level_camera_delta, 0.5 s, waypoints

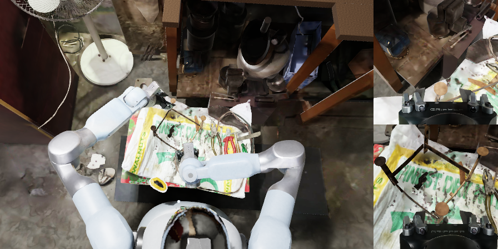R 12 1264 320, -6 87 49, 99 0 11, 64. L -66 1260 578, 46 81 35, 60 0 -80, 65. Camera 1432, 1 94 33, 100 -1 0

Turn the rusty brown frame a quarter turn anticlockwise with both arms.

R501524515501500500495 L510526508500499501495
